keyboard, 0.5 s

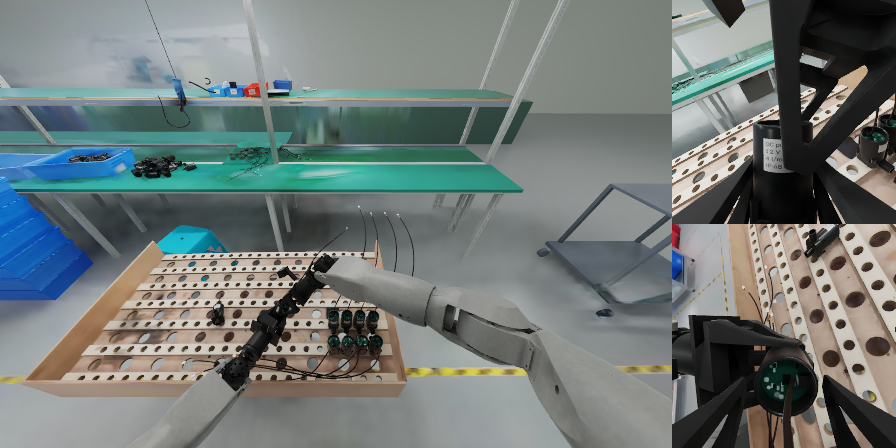R -170 688 384, -68 69 -25, 21 51 83, 65. L -190 709 379, 37 14 92, 87 29 -40, 46. Base. Camera 927, 0 64 77, 100 0 0

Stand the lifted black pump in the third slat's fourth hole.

R> a10 f1 w2 i1 x32 L> x12
